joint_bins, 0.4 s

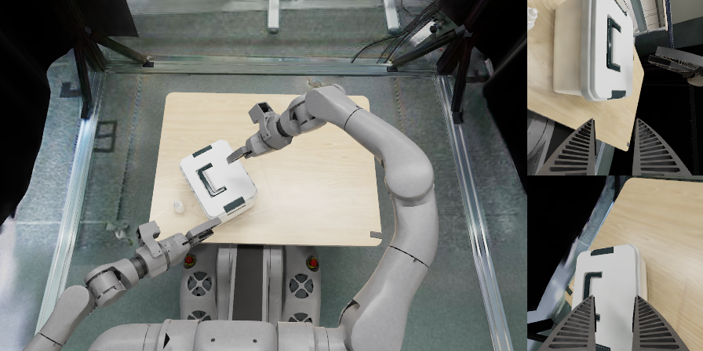R joints 34 -30 -116 -76 135 -55 1, 534 41 212, 1 54 -84, 49 -73 -47, 58. L joints 139 50 -34 -145 -132 25 18, 316 109 187, 56 -66 -50, 28 -42 86, 58. Camera 28 -40 1308, 38 0 -93, 2 -100 1

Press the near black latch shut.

done
